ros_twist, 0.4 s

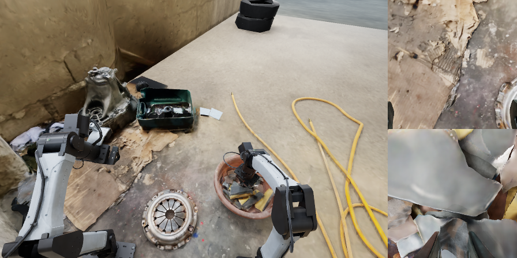R 335 -256 81, 5 -7 -100, -68 -74 1, 25. L 270 351 304, 45 -1 -89, -2 -100 -1, 98. Camera -83 -19 882, 68 4 -73, 10 -99 3

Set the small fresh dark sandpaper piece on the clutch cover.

right_twist: {linear: {x: -0.114, y: 0.213, z: 0.102}, angular: {x: 0.11, y: -0.04, z: 0.72}}
right_gripper: {position: 0.023}
left_twist: {linear: {x: 0.000, y: 0.000, z: 0.000}, angular: {x: 0.00, y: 0.00, z: 0.00}}
left_gripper: {position: 0.098}
